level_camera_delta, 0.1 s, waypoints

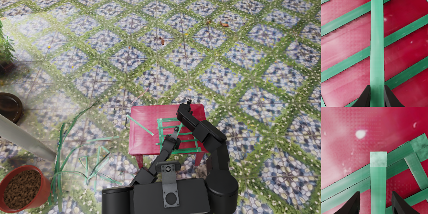R 149 1199 668, 8 98 17, 91 0 -42, 33. L 72 1195 494, 24 81 54, 91 1 -42, 13. Camera 1245, -2 85 53, 100 2 0

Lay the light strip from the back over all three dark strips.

R501503497500498500467 L500500500500499499487
